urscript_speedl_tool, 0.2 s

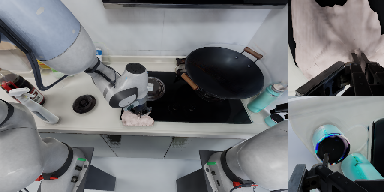R 676 609 321, -26 94 22, -94 -30 14, 88. L -33 654 347, 0 100 0, 99 0 -17, 9. Camera 687, -1 81 59, 100 1 0

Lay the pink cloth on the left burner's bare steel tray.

speedl(in_tool([0.000, 0.000, 0.000, 0.00, 0.00, 0.00]), a=5) # right
rq_move(0) # right
speedl(in_tool([0.000, 0.001, -0.072, 0.00, 0.01, 0.00]), a=5) # left
rq_move(254) # left
